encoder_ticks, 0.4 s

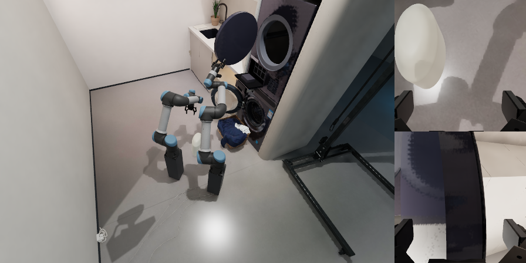R joints -163 -51 46 -207 -115 -214, 752 18 1180, 86 -18 48, 35 89 -29, 85. L joints 174 -55 87 -98 -96 166, 580 300 499, -40 -7 -91, -17 99 0, 85. Camera -968 -424 2073, 62 25 -74, 38 -93 0
196,1472,2574,-313,735,-389,85,4030,1421,3034,932,955,3933,85

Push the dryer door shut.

175,1420,2659,-354,757,-355,85,4030,1421,3034,932,955,3933,85
